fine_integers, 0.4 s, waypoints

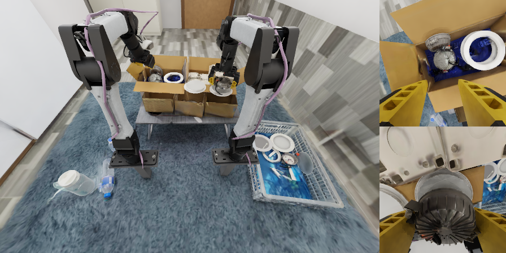R 311 -193 423, -1 -3 -100, -37 -93 3, 87. L 441 205 455, 43 -11 -89, -36 -93 -5, 54. Camera -248 -3 799, 61 -3 -79, -3 -100 2
31107,-19346,42285,30539,-5881,-63,8741,44082,20478,45538,29720,-5712,7149,5398

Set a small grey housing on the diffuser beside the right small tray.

31552,-19488,41558,30669,-5942,490,7998,46797,20123,45037,28844,-12034,7474,5258
